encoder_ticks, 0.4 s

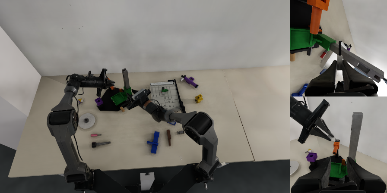R joints 41 110 -57 0 -38 1, 408 53 167, 74 64 -21, 65 -76 -3, 30. L joints 1 118 -91 -60 60 -14, 487 162 165, 35 -72 -60, 57 -34 75, 9. Camera -130 5 992, 53 -3 -85, -6 -100 0
2515,3298,1394,2051,1619,2060,30,2060,3388,1011,1363,2726,1887,9

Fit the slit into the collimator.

2515,3297,1394,2051,1619,2060,29,2100,3439,922,1287,2768,1691,0
